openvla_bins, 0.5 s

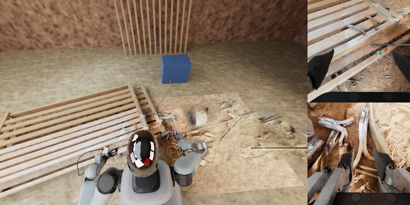R 310 451 1583, -4 -2 100, 100 -6 4, 31. L -384 423 1111, 18 -25 95, 98 16 -14, 92. Camera 1562, -1 -63 -77

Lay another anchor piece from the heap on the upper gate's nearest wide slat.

127 128 141 128 128 128 86 128 128 128 128 128 128 255
